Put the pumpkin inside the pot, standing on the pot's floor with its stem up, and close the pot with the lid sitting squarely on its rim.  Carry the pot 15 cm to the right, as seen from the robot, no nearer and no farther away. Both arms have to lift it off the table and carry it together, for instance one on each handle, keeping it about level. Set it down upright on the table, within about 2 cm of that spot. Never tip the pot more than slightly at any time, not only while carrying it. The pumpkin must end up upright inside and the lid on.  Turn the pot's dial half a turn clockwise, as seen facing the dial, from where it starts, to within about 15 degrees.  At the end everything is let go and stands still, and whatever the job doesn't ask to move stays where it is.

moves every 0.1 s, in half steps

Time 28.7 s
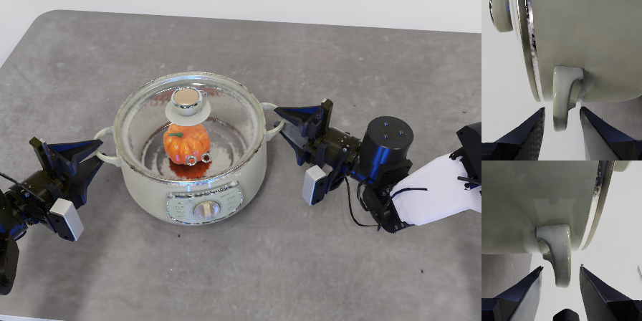C552 R514628372421502561498400500029 L446627355560506580494600497030

R494502506498502500494 L501498510502498502494
R502502504 L496498504
L496498504
L498498504
hold
R500500504500502500475 L498498502502498500475
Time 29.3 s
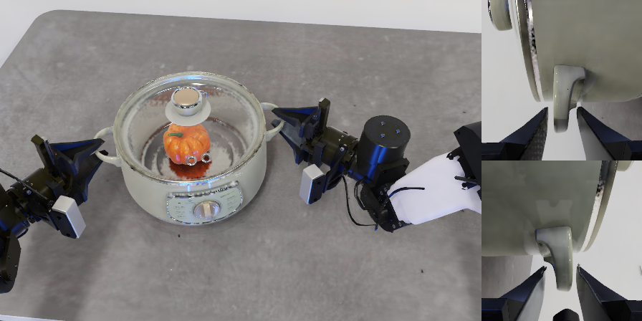C552 R514628372421502561498400500018 L446627356560506580494600497019

R500500502500502500475 L498498502502498500475
R500502500500500498489 L498498502502498500488
R500504500498500498490 L498500502500498500490
R500506500498500498490 L498500502500498500490
R500504500498500498490 L498502502500498500490
R500494502504500500490 L498494504504498502490
R500484502508500501490 L498488504508498501490
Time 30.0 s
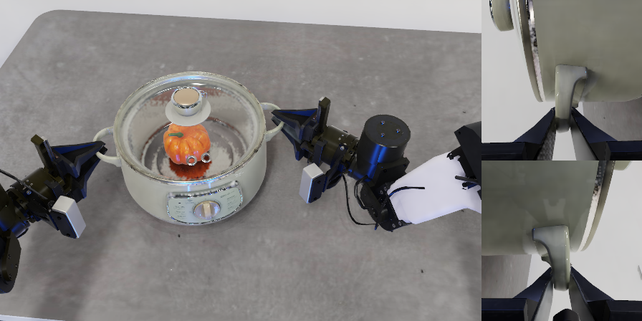C552 R514627372421501561498400500011 L446627356560505580494600498011

R498458504518500505490 L496474506516498505490
R498434506531500510490 L497458510525498506490
R500408506537500511490 L499436510531498508490
R500380506541502511490 L499414510535500507490
R510368503539502509490 L509398509535500507490
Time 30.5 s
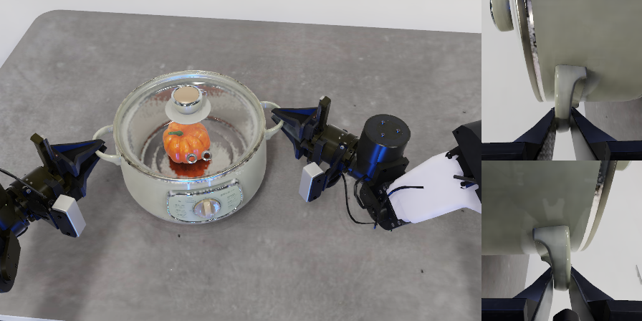C552 R514626373421500561499400499011 L446625356559505580493600499011

R520360500539502509490 L519386509535500505490
R534374499537500507490 L533398505532500503490
R544396497533500505490 L540416503530500502490
R552418492531500506490 L550430502528500500490
R553426490530500504490 L554430500530500498490
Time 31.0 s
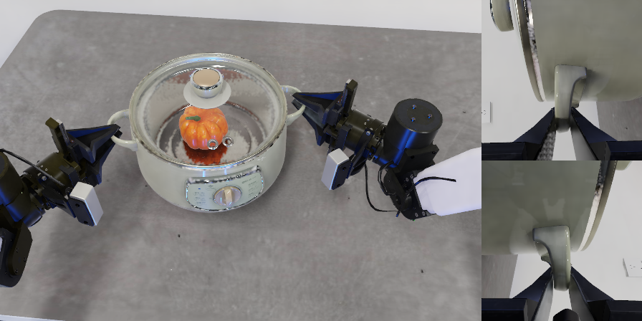C552 R523619373421499562499400497011 L456618356559503580493600501011

R560426491532500503490 L560424499532500496490
R561422491534500501490 L562416499536500495490
R563422491534500501490 L564412499536500493490
R563426491534500499490 L564410499537500491490
R560428491534498499490 L562408501537500489490
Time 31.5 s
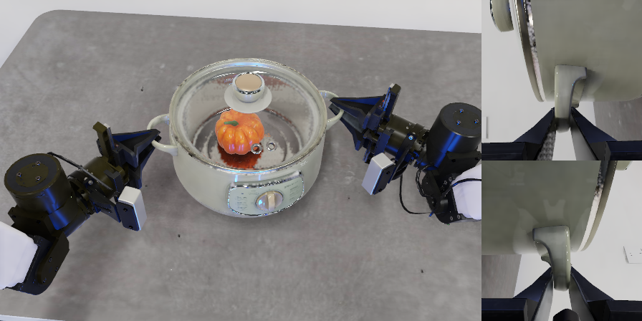C552 R538620372421500562499400498011 L471619355560504580493600500011

R560430493532498499490 L562404501537500487490
R552438494532498498490 L556412502537500485490
R548448492532500498490 L550418502537498483490
R538464493530500498490 L538430503535498483490
R530474496530500498490 L530440504533498483490
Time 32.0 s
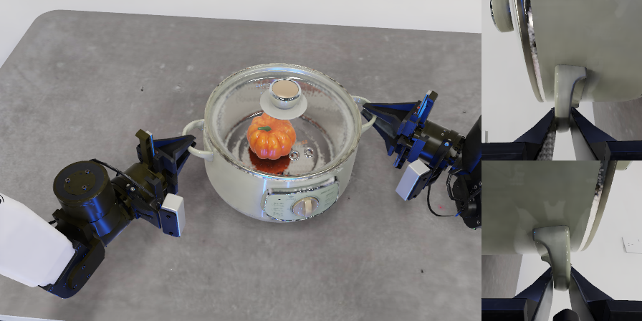C552 R550623370421500562499400498011 L483622354560504580493600501011

R516482499526500498490 L514452505531498484490
R508484499526498496490 L506458504529498486490
R502470500526498496490 L500442504529498486490
R500464498520498498490 L498444502523498488490
R498474498514500497490 L498458502515498493490
